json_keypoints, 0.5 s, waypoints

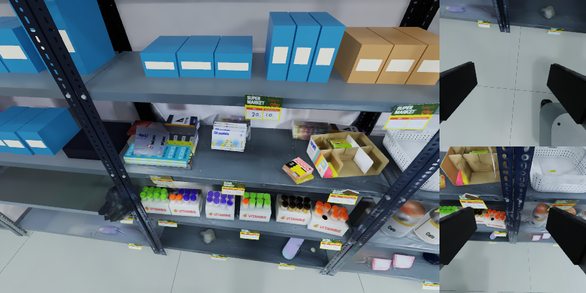R 556 -615 153, 79 -5 -61, -6 -100 1, 88. L 418 406 -278, 43 0 -90, -1 -100 -1, 88. Base. Camera 260 2 679, 74 4 -67, 3 -100 -2
{"right": {"points": [460.6, -608.7, 226.0, 558.9, -561.5, 152.5, 552.2, -668.9, 153.4]}, "left": {"points": [366.0, 405.3, -169.6, 417.1, 351.8, -278.3, 418.2, 459.4, -277.5]}, "base": [0.0, 0.0, 0.000]}

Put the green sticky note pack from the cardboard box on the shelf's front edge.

{"right": {"points": [460.6, -608.8, 226.0, 558.9, -561.7, 152.4, 552.2, -669.1, 153.4]}, "left": {"points": [365.7, 405.5, -169.7, 416.9, 352.0, -278.3, 417.9, 459.6, -277.5]}, "base": [19.9, 13.0, 0.034]}
